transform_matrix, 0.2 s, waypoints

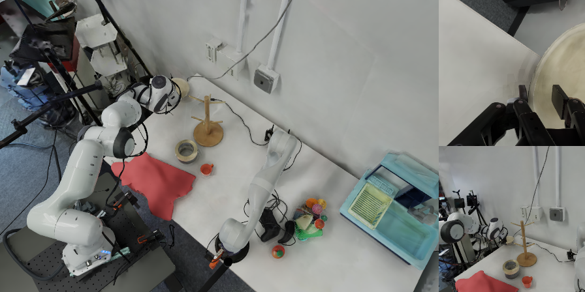R 728 462 41, 31 27 -91, 65 64 41, 33. Camera 256 -511 1484, 29 35 -89, 77 -64 1
matrix: -0.696 0.649 0.307 0.728 0.718 0.641 0.270 0.462 -0.022 0.409 -0.912 0.041; gripper: 0.033

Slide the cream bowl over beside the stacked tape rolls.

matrix: -0.677 0.674 0.294 0.727 0.736 0.618 0.277 0.460 0.005 0.403 -0.915 0.028
